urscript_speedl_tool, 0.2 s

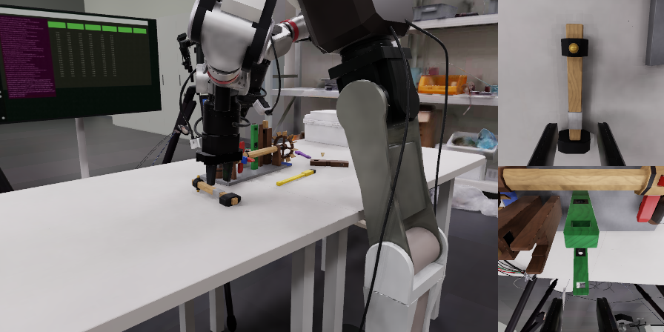R -42 142 1263, -31 91 27, -66 0 -76, 33. L -75 261 947, -7 100 6, 72 1 69, 39. Camera 316, 0 24 97, 100 0 0

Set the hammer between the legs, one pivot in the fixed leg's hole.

speedl(in_tool([0.033, 0.040, -0.131, -0.03, 0.02, 0.12]), a=5) # right
rq_move(130) # right
speedl(in_tool([-0.004, -0.001, 0.001, 0.00, 0.00, 0.00]), a=5) # left
rq_move(136) # left
